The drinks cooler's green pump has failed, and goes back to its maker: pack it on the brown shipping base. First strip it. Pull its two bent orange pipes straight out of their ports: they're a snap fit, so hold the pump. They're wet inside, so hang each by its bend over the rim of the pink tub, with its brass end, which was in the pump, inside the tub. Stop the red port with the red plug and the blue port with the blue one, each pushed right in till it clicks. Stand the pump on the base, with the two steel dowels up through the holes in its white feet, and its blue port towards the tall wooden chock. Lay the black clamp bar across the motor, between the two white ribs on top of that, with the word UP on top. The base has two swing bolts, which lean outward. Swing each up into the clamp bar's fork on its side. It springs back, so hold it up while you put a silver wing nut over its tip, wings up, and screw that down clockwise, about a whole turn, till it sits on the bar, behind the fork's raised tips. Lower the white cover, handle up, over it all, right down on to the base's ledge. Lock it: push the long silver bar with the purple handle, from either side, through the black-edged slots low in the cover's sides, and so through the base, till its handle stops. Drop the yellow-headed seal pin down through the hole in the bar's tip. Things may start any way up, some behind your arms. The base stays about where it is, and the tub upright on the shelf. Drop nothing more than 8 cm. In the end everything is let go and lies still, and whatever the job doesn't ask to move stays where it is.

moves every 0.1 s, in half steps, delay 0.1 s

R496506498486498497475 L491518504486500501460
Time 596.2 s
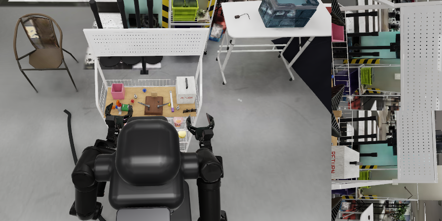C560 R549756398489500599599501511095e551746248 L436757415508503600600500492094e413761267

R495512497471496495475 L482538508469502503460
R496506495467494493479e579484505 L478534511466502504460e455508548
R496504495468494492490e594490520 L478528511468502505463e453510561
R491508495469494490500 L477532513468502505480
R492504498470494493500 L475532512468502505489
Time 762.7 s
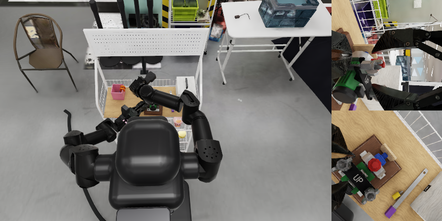C560 R473788433518596521575500434051e532716371 L471799438564513575576500435000e387745334

R492500498500482500500
R492500498500466500500
R497498501502462501500
R496498500502462501500e532466513
R495498497499462502500e527460513
R499496502501460498500
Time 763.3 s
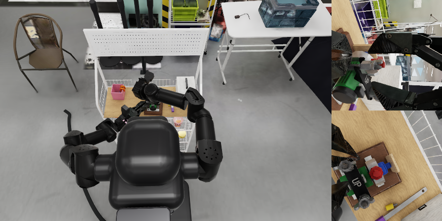C560 R472788432511596525591500458051e538713372 L471799438564513575576500435000e387745334

R499498502501460498500
R496500498500462500500
R499500502500462500500
R499500502500462500500
R499498502502462501500
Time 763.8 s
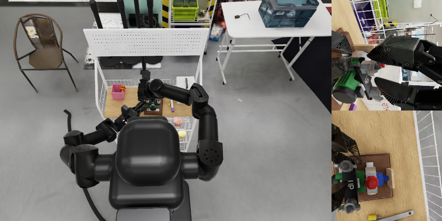C560 R472788432502596527600500493051e543707374 L471799438564513575576500435000e387745334

R500498500500462500500
R498500499500464500500
R497498501500464500500
R497500496500462500500
R498498499500462500500
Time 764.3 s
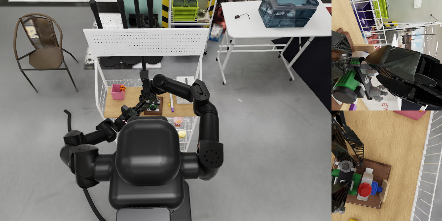C560 R472788433492596527596500527051e543702375 L471799438564513575576500435000e387745334

R496500498500462500500
R498498499500462500500
R499498497498462499500
R499498497498464499500
R497498496500464500500e488492500
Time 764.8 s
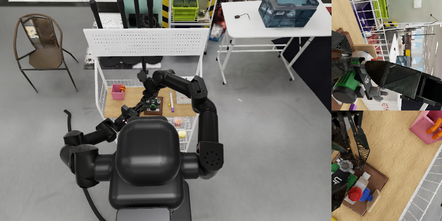C560 R472788433483596523581500559051e540697375 L471799438564513575576500435000e387745334

R497500496500462500500e491494500
R490500490497462501500
R493500492498462499500
R497500494498462499500
R498500495500462500500
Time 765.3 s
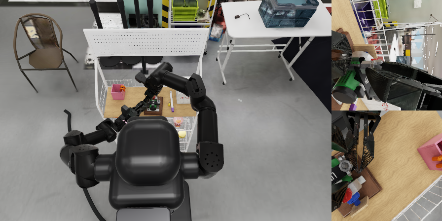C560 R472787433477596516557500582051e539693375 L471799438564513575576500435000e387745334

R497500494501460498500
R499502493499462497500
R499502493498462499500e504502500
R499502493498462499500e509508500
R495504488497464501500
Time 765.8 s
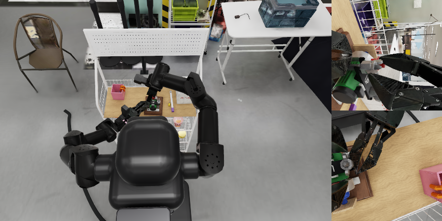C560 R473787434474596508524499597051e539690375 L471799438564513575576500435000e387745334

R495506488498462499500
R503504495498462499500
R501502498498462499500
R501502498500464500500
R500502496500464500500e502522501
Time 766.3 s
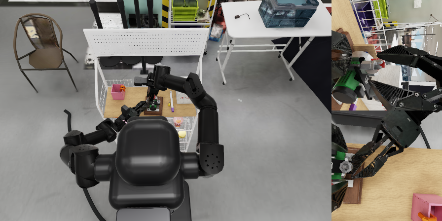C560 R472787433472596498489499599051e539691375 L471799438564513575576500435000e387745334

R502502496499462497500e500528500
R495504493497464501500
R494504494497464501500
R500506496498464499500
R499506497498480499500
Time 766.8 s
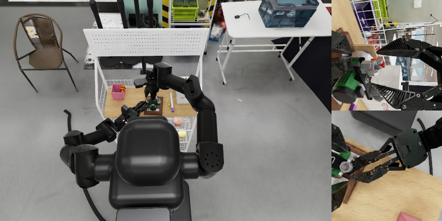C560 R472787432475596489456499590051e538695375 L471799438564513575576500435000e387745334

R501506498
R500504496e504508500
R499504493
R496502491
R498502492
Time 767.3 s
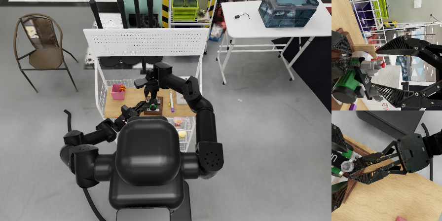C560 R472787433476596487451499587051e536698375 L471799438564513575576500435000e387745334

R497504494
R497502494
R497502494
R497502494
R497502496
R497502496
R497502494
R497502494
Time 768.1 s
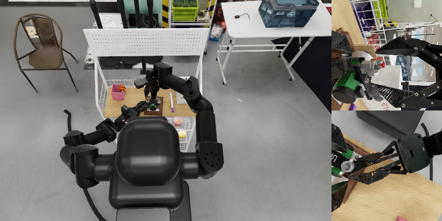C560 R473787433476596487452499587051e536698375 L471799438564513575576500435000e387745334

R497502494
R499504493500498500463
R500506491500498500463 L502500501
R501504494498500499471
R500502496498500499488
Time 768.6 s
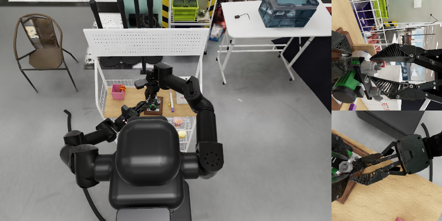C560 R473787432476596488451499587024e538698375 L471799438565513575576500435000e387745334

R500502496498516499493
R500502496497532501494
R498502495500536500494
R498502495500536500490e522506501
R498502495498536499504e519514499
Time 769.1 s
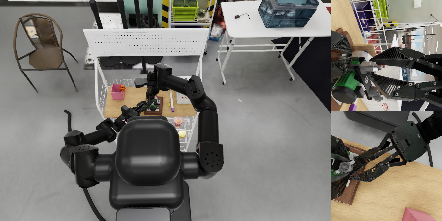C560 R473788433473596493472499596021e541696375 L471799438564513575576500435000e387745334

R498502495497538501500
R498502495500538500500
R498502495500538500500
R498502495497538501500
R497502496497538501500
